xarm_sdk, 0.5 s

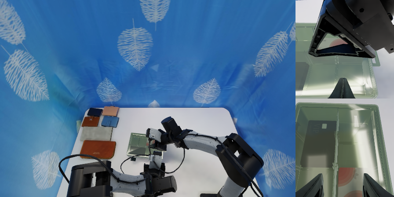R 267 27 61, 8 74 -67, 100 -9 2, 45. L 189 2 59, 89 -9 -44, -9 -100 1, 0. Camera -66 20 864, 63 3 -78, 2 -100 -2
right.set_servo_cartesian([266.9, 27.3, 60.7, 178.1, -47.8, 86.4])
right.set_gripper_position(388)
left.set_servo_cartesian([189.2, 1.9, 59.1, 178.3, -63.8, -3.9])
left.set_gripper_position(0)

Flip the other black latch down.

right.set_servo_cartesian([262.5, 19.9, 49.9, 179.8, -45.5, 84.6])
right.set_gripper_position(379)
left.set_servo_cartesian([167.9, -0.6, 44.9, 180.1, -61.8, -6.1])
